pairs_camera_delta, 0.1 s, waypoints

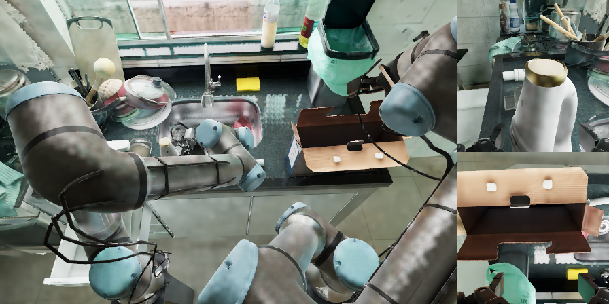R 353 -148 669, 0 6 100, -100 3 0, 88. L -212 10 952, -86 16 49, 15 -84 53, 87. Camera 917, -2 -53 -85

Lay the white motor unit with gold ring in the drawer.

R: grip=+1 | L: position x=-9 y=+2 z=+4 rotation rx=+0.2 ry=+0.0 rz=-0.1 grip=+1
